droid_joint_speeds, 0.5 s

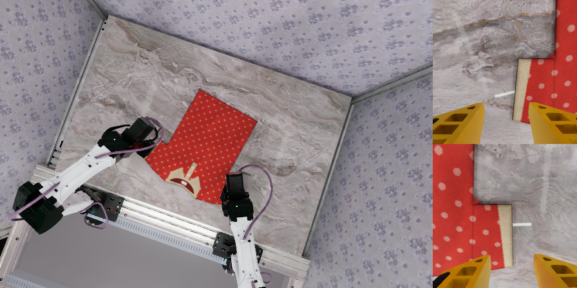R joints 25 82 48 -53 1 25, 212 -210 64, 4 0 -100, -1 -100 0, 40. L joints -23 95 63 -50 -2 -6, 290 186 73, 13 -1 -99, -29 -96 -3, 40. Camera 326 -96 996, 5 2 -100, 33 -94 0

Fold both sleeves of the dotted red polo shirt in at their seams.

[0.01, 0.00, 0.00, 0.00, 0.00, 0.00, 0.57, -0.01, 0.10, 0.08, -0.08, 0.05, 0.05, 0.57]
